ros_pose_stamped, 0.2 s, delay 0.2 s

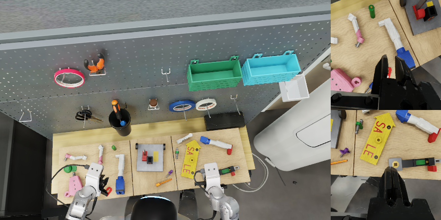R 208 -178 180, 56 11 -82, 19 -98 0, 0. L 172 241 163, 53 -21 -82, -38 -92 -1, 15. Camera 75 -10 1257, 36 2 -93, 8 -100 1
right_pose: {position: {x: 0.2084, y: -0.1783, z: 0.1802}, orientation: {x: -0.950, y: -0.093, z: -0.297, w: 0.028}}
right_gripper: {position: 0.0000}
left_pose: {position: {x: 0.1720, y: 0.2406, z: 0.1631}, orientation: {x: 0.936, y: -0.187, z: 0.294, w: 0.053}}
left_gripper: {position: 0.0150}

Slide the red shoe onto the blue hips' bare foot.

right_pose: {position: {x: 0.2073, y: -0.1788, z: 0.1800}, orientation: {x: -0.950, y: -0.091, z: -0.296, w: 0.030}}
left_pose: {position: {x: 0.2288, y: 0.1789, z: 0.1262}, orientation: {x: 0.846, y: -0.457, z: 0.245, w: 0.124}}
left_gripper: {position: 0.0337}
